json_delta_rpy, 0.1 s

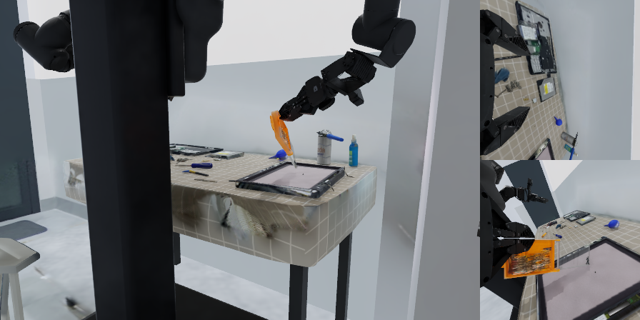R 143 -265 209, 10 87 -48, -40 -41 -82, 4. L 266 335 257, 80 -20 -57, -24 -97 0, 108. Camera -715 -698 253, 81 55 -18, 56 -83 0

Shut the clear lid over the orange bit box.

{"right": {"position": {"x": 0.9, "y": -3.1, "z": -2.6}, "rotation": {"roll": 3.6, "pitch": -0.2, "yaw": -1.5}, "grip": 0.00}}
